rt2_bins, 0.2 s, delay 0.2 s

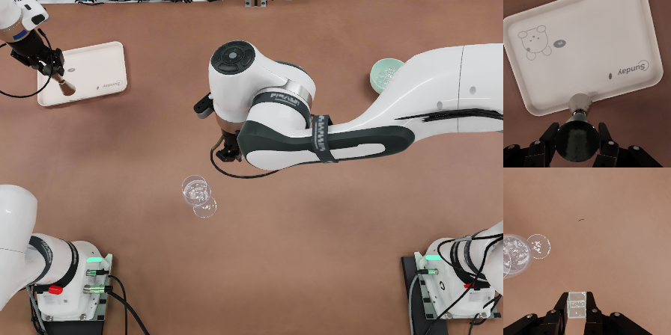R 244 52 248, -2 0 -100, 73 -68 -2, 22. L 556 625 168, 2 0 -100, -6 -100 -1, 48. Camera -101 17 1040, 36 1 -93, -1 -100 -1

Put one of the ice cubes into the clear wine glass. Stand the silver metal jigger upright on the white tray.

0 119 141 128 127 129 136 255 137 127 126 128 128 128 233
